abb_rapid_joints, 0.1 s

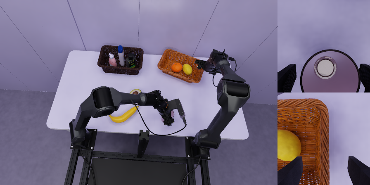R joints -6 108 -78 -7 41 19, 449 -371 131, 39 -10 -92, -37 -93 -6, 62. L joints -69 119 -80 -10 31 11, 155 -146 84, 11 -38 -92, -96 -27 0, 89. Camera -185 19 953, 47 1 -88, 7 -100 2
T_ROB_R: MoveAbsJ [-6.3,108.0,-78.3,-6.8,40.7,18.6], vmax, fine, tool0;
T_ROB_R: g_MoveTo 61.9;
T_ROB_L: MoveAbsJ [-68.9,119.1,-79.6,-9.8,30.9,10.9], vmax, fine, tool0;
T_ROB_L: g_MoveTo 89.4;

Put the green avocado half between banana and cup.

T_ROB_R: g_MoveTo 61.7;
T_ROB_L: MoveAbsJ [-68.5,117.2,-78.7,-9.5,32.2,10.7], vmax, fine, tool0;
T_ROB_L: g_MoveTo 90.5;
